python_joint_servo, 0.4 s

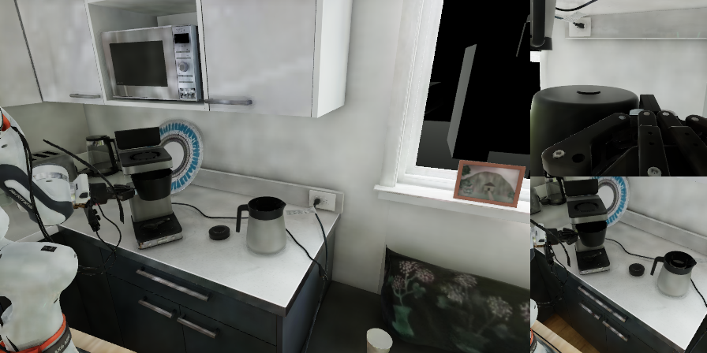R joints 20 -22 18 -158 -95 116 137, 470 87 230, 82 -54 -18, 55 84 -2, 1. Camera -294 -694 649, 87 33 -35, 35 -94 -2
arm.servo_j([0.341, -0.375, 0.308, -2.762, -1.661, 2.020, 2.398])
arm.gripper.move(0.001)

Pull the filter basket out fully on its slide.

arm.servo_j([0.338, -0.396, 0.296, -2.777, -1.690, 2.034, 2.415])
arm.gripper.move(0.000)
